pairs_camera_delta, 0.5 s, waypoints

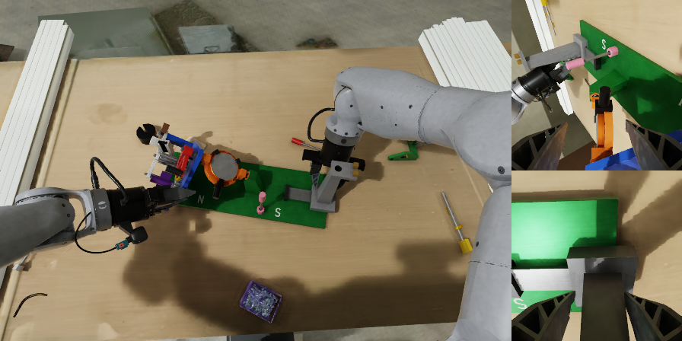R 172 42 768, -8 78 63, 98 18 -10, 39. L -148 48 658, 82 -13 55, -49 31 81, 49. Camera 757, 0 -46 -89

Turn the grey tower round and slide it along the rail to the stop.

R: position x=-8 y=-1 z=+1 rotation rx=+0.0 ry=-0.2 rz=+0.3 grip=-1 | L: position x=+0 y=+0 z=+0 grip=+1
